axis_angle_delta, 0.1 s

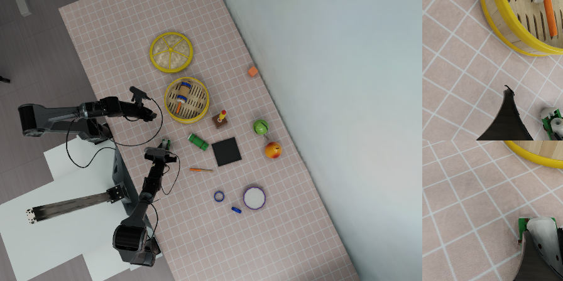R 252 107 40, 40 67 -62, 86 -51 0, 24. L 266 257 129, 42 -7 -91, 52 -80 30, 48. Camera 407 -88 1199, 5 11 -99, 91 -42 0

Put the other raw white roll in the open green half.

right position: -0.1 -0.4 -0.4; rotation: -0.77 0.52 -0.36 1.3; gripper: 3.9
left position: 0.0 0.0 0.0; rotation: -0.43 0.54 0.72 0.1; gripper: 4.9
